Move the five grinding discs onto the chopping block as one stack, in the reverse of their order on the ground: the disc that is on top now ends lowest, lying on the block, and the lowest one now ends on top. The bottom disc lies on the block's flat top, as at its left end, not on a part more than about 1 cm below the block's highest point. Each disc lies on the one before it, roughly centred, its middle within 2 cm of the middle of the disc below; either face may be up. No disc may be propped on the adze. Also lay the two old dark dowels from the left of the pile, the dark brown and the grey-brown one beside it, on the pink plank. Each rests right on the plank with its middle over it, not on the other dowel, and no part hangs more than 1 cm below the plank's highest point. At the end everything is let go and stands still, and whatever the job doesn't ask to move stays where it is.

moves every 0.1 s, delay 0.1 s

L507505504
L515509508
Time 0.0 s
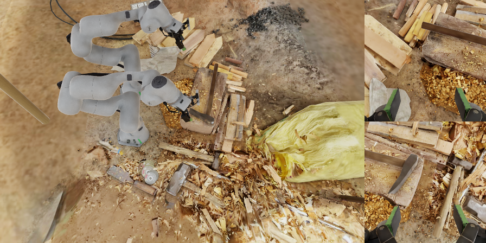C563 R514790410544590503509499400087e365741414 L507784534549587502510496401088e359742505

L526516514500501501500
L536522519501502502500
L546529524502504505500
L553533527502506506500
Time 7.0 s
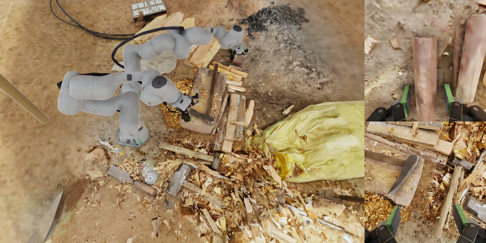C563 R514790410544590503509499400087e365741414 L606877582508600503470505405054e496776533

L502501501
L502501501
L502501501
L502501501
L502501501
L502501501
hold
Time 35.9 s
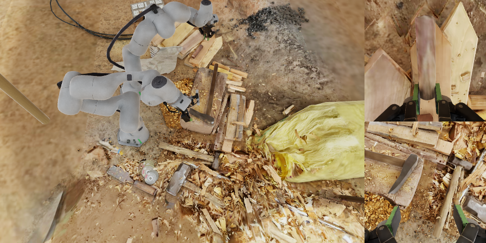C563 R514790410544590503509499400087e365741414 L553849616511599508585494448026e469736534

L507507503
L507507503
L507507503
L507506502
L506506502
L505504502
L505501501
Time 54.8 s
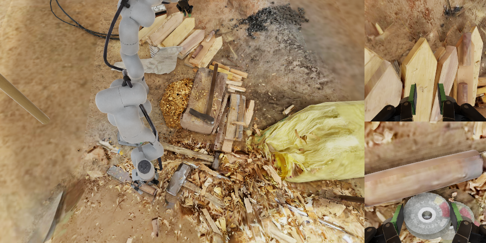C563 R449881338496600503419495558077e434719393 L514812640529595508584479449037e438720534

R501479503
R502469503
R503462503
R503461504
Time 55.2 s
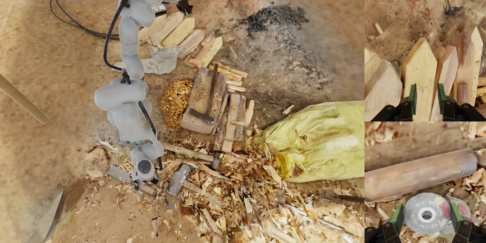C563 R449877339495600505419493558077e432717397 L514812640529595508584479449037e438720534

R503463505
R502474507
R501484508
R501493508
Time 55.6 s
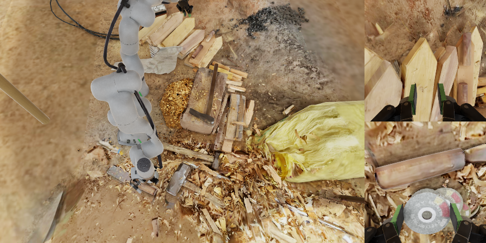C563 R449868338495600504419494558077e428715407 L514812640529595508584479449037e438720534

R501497507
R501498506
R501498505
R501498504
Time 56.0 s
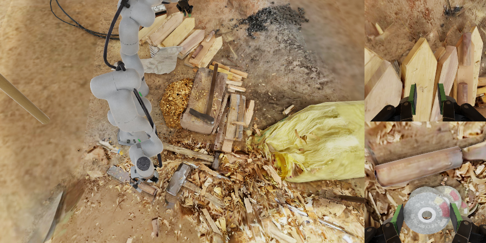C563 R449867339495600504419494558077e427715409 L514812640529595508584479449037e438720534

R501498504
R501498504
R501498504
R501498504
R501498504
R502497503
R502497502
R502498501
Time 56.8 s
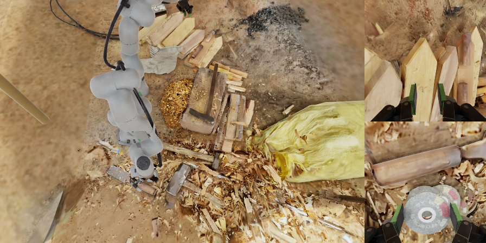C563 R449867340495600504419494559077e426715409 L514812640529595508584479449037e438720534

R502498500
R502499500
R502499500
R502499500
R502499500
R502499500
R502499500
R502499500
R502499500
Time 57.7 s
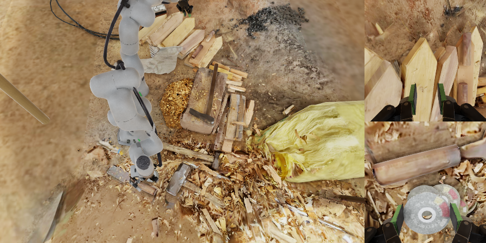C563 R449867340496600503419494559077e426715410 L514812640529595508584479449037e438720534

hold
hold
hold
hold
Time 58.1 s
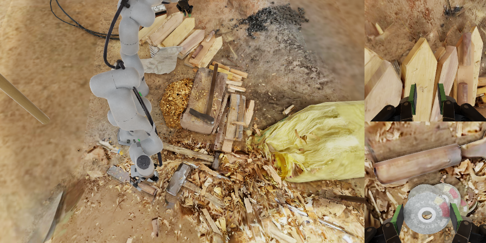C563 R450866340496600503419495559077e426715411 L514812640529595508584479449037e438720534

hold
R504492496
R508484492
R515471488500497500490
R520461485500493500490
R531452486500489500490
R540446490500485500490
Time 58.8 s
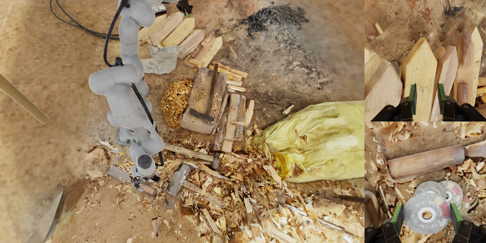C563 R453860337496600502418496557077e424714416 L514812640529595508584479449037e438720534

R553448505501481500490
R563450518501479499490
R571458534501477499490
R575465544502476498490
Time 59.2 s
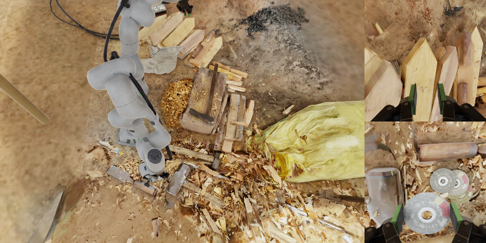C563 R468845338495600498409496542077e420715424 L514812640529595508584479449037e438720534

R575470551502476498490
R575472553502476498490
R575473553503476499490
R575473554503476499490
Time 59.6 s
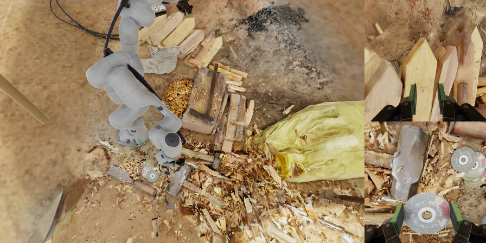C563 R489836353497600495402498519077e416716430 L514812640529595508584479449037e438720534

R574474558503476499490
R573475562503476499490
R569478568504476500490
R565481572504476500490
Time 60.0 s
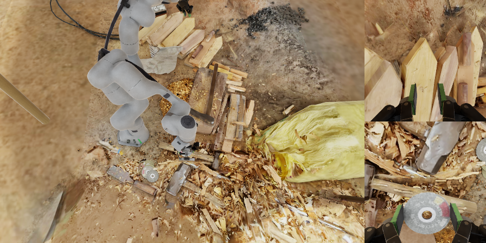C563 R509828369499600492400499496077e415716431 L514812640529595508584479449037e438720534

R561485577505476501490
R557489581505476501490
R552494586505476502490
R548497590506476503490
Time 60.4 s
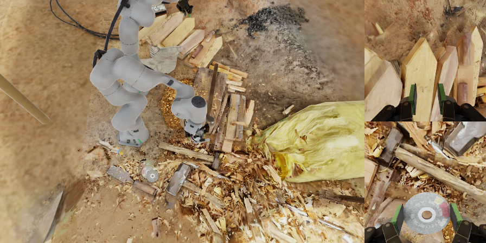C563 R524822391503599489404500473077e415716432 L514812640529595508584479449037e438720534

R541500594506476503490
R536501597506476503490
R530504600506476503490
R525505602505476504490
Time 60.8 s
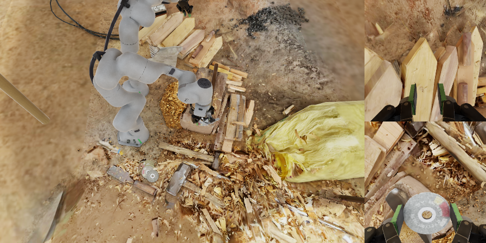C563 R534820416506599488413499451077e417716432 L514812640529595508584479449037e438720534

R520507603505476504490
R518508604505477504490
R517508604505477504490
R517508603505477504490
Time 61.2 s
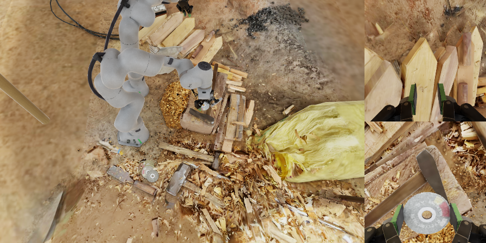C563 R537821443508599489427498432077e420716432 L514812640529595508584479449037e438720534

R518508603504477503490
R519509604504477503490
R519510606504477504490
R519510608505477504490
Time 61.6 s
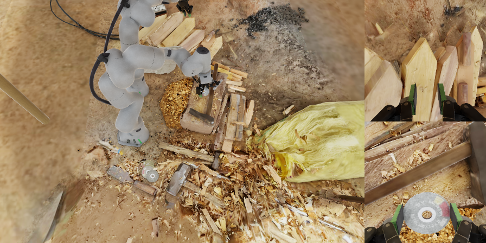C563 R538821470511599489445497417077e429716431 L514812640529595508584479449037e438720534

R519511608505477505490
R518511607505478506490
R516513601505479507490
R515515596504481508490
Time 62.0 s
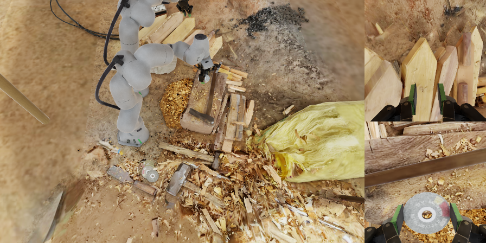C563 R541822498516598490466496406077e445718431 L514812640529595508584479449037e438720534

R515523583504484508490
R515530572503487508490
R515536555503493507490
R515539542503497507490
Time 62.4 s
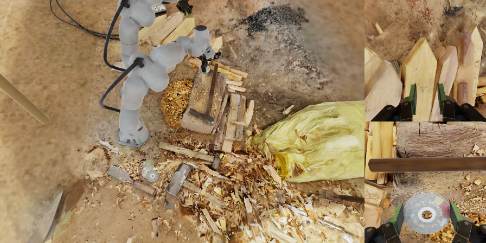C563 R544827519517598493483496401077e462725433 L514812640529595508584479449037e438720534

R512534529503499507490
R510526521503500506490
R508518516503501505490
R506513514502501504490
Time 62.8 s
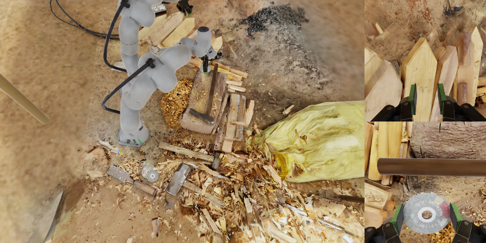C563 R546835525515599494486496401077e471731437 L514812640529595508584479449037e438720534

R504510513502501504490
R503510513502500504490
R503511512502500504490
R504512511502500505490
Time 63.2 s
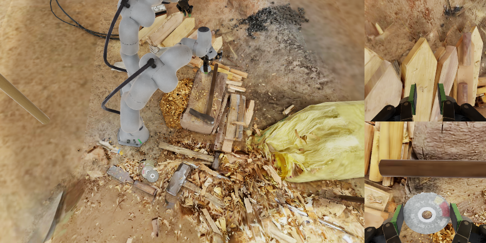C563 R547835526515599494486496401077e472732437 L514812640529595508584479449037e438720534

R504512511503501505490
R504511511503501505490
R503511511503501505490
R503511512503501505490
R502511512503501505490
R502511512503500505490
R502510512503500505490
R503510512503500505490
R503510512503500505490
R502510512503500505490
R502511512503500505490
R502511511503500505490
R502511511503500505490
R502511511503500505490
R502511512503500505490
R502511511503500505490
R502510511502500505490
R501510510502500504490
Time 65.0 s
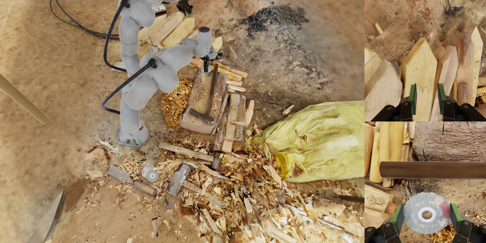C563 R548836527515599494485496401077e473732437 L514812640529595508584479449037e438720534

R500509509502500504490
R500508508502500504490
R500508508502500504490
R500508508502500504490
R500508508502500504490
R500508508501500504490
R500508508501500504490
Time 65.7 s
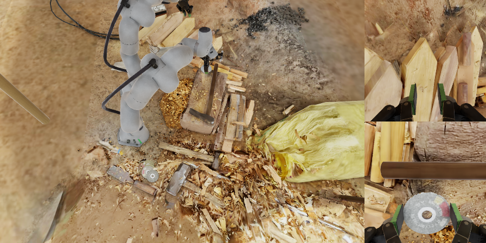C563 R548836527514599494485497401077e474733438 L514812640529595508584479449037e438720534

R499508507501500504490
R499507505501500503490
R499505504501500503490
R499504504
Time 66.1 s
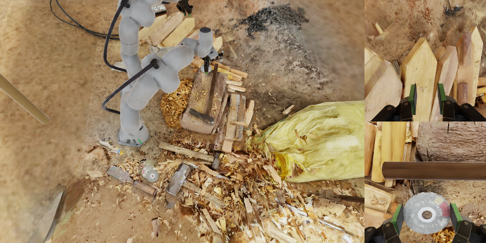C563 R548837528513599495485497401077e475734438 L514812640529595508584479449037e438720534

R499504504
R499504503
R499504503
R499504503
R499503503
R499503503
R498503503
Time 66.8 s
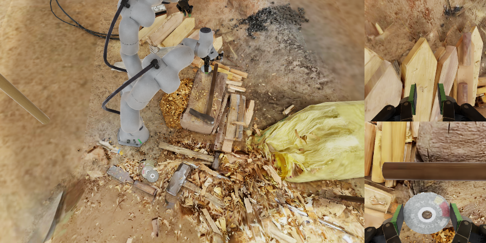C563 R548837528513599495485497401077e475734438 L514812640529595508584479449037e438720534

R498502502
R498501501
hold
R498499499
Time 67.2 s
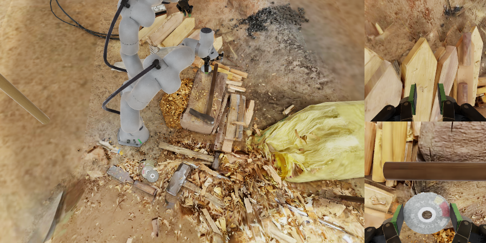C563 R548838529512599496485498401077e476735438 L514812640529595508584479449037e438720534

R498499499
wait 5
R500503500
R500506502
R500511503
R501513504
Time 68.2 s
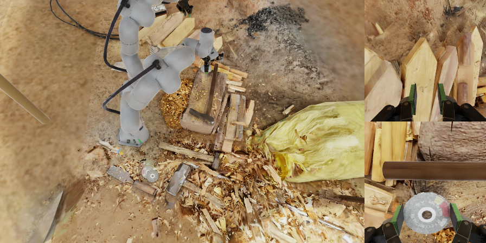C563 R548839529511599496485497401077e476735438 L514812640529595508584479449037e438720534

R501512504
R502511504
R504510504
R505508505
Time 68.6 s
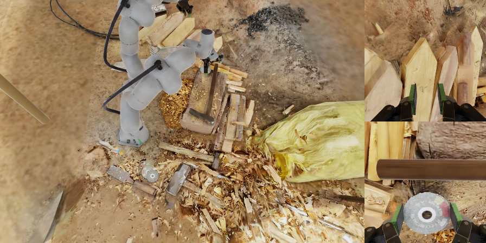C563 R547842529509600495485497401077e478737438 L514812640529595508584479449037e438720534

R505508505500500497490
R506509505500500497490
R506508505500500496490
R507507505500500496490
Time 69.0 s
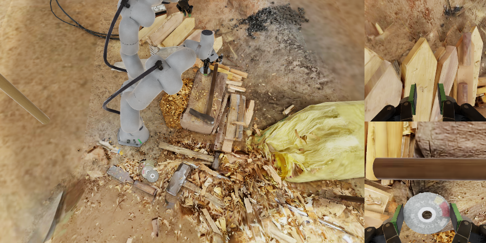C563 R546843529508600495485497401077e478737438 L514812640529595508584479449037e438720534

R507506505500500496490
R508505504500500496490
R508504504500500496490
R508503504500500496490
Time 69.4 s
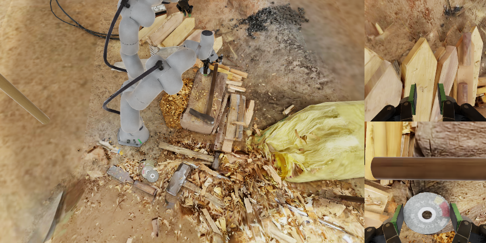C563 R546844529507600495485496401077e479738438 L514812640529595508584479449037e438720534

R508503505500500495490
R507503505500500496490
R507503504500500496490
R507503504500500496490
R507504504500500496490
R507504504500500496490
R507504504500500496490
R507503504500500496490
R508503504500500496490
R506503504500500496490
R506502503500500496490
R505502503500500497490
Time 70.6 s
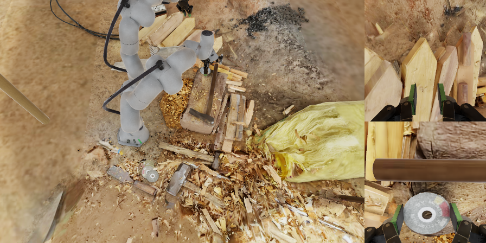C563 R547844529508600495485497401077e479738439 L514812640529595508584479449037e438720534

R505502503500500497490
R505502502500500497490
R505502502500500497490
R505502502500500497490
R505502502500500497490
R505502502500500497490
R503502502
R502502502
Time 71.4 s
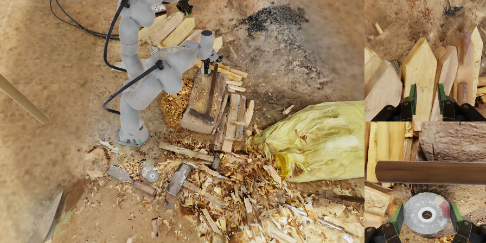C563 R548844530510599495486497401077e479738439 L514812640529595508584479449037e438720534

hold
hold
hold
hold
hold
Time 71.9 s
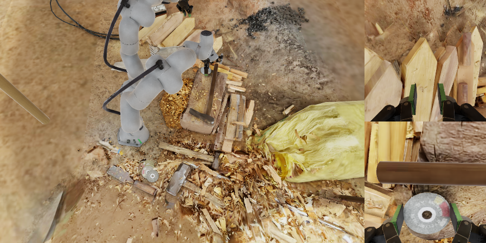C563 R548845530511599495486497401077e479738440 L514812640529595508584479449037e438720534

hold
hold
R500500500500500500514
R500500500500500500511
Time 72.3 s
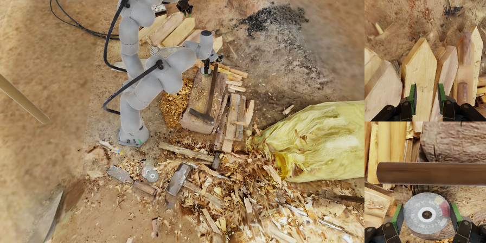C563 R548845530511599495486497401077e479738440 L514812640529595508584479449037e438720534

R499492498500500500511
R498483496
R496470492
R492458488500501500500
